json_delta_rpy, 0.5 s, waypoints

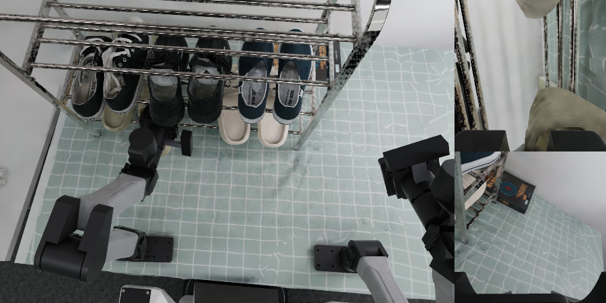R 204 -323 282, 81 -2 -59, 26 -88 40, 49. L 396 280 142, 97 -13 -23, -22 7 -97, 8. Camera 23 48 915, 30 1 -96, 5 -100 0

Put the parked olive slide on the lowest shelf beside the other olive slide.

{"left": {"position": {"x": 7.6, "y": -2.2, "z": 5.3}, "rotation": {"roll": -0.8, "pitch": -1.6, "yaw": -1.2}, "grip": 0.29}}
